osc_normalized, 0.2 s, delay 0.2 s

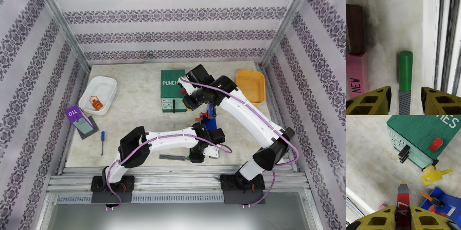R 292 -55 269, 39 33 -86, 64 -77 0, 12. L 114 -92 69, 0 -2 -100, -100 7 0, 31. Camera -162 3 957, 49 1 -87, -1 -100 -2

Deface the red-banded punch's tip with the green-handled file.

[0.000, 0.000, 0.000, 0.000, 0.000, 0.000, 1.00, -0.003, 0.002, 0.003, -0.007, 0.003, -0.001, 0.33]
